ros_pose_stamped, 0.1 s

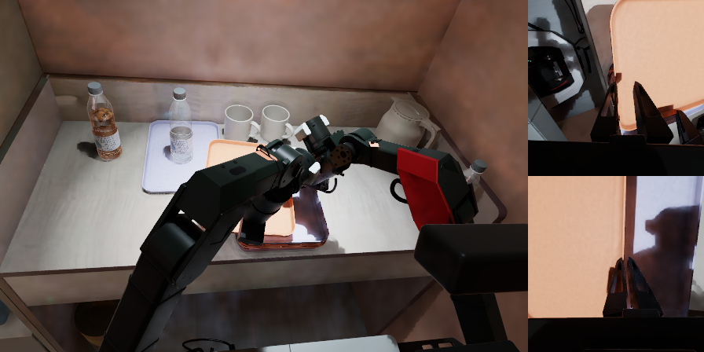R 428 -35 116, 39 25 -88, -9 -95 -31, 2. L 293 102 145, 31 15 -94, 94 -20 28, 18. Camera -123 189 719, 68 -18 -71, -11 -98 14
right_pose: {position: {x: 0.4275, y: -0.0354, z: 0.1164}, orientation: {x: -0.968, y: 0.077, z: -0.192, w: 0.145}}
right_gripper: {position: 0.0019}
left_pose: {position: {x: 0.2934, y: 0.1018, z: 0.1445}, orientation: {x: 0.755, y: 0.632, z: 0.170, w: 0.042}}
left_gripper: {position: 0.0182}

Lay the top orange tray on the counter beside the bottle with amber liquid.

right_pose: {position: {x: 0.4276, y: -0.0353, z: 0.1165}, orientation: {x: -0.968, y: 0.076, z: -0.191, w: 0.145}}
right_gripper: {position: 0.0000}
left_pose: {position: {x: 0.2872, y: 0.0935, z: 0.1314}, orientation: {x: 0.731, y: 0.663, z: 0.151, w: 0.053}}
left_gripper: {position: 0.0183}
